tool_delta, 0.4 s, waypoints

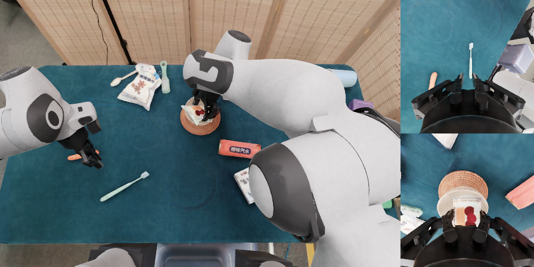R 1 790 398, -32 92 -22, 50 -3 -86, 60. L -322 711 187, 19 93 -33, 47 -38 -80, 24. Camera 861, 0 93 36, 100 0 0

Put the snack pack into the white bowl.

R505491492503500499460 L500500500500500500501
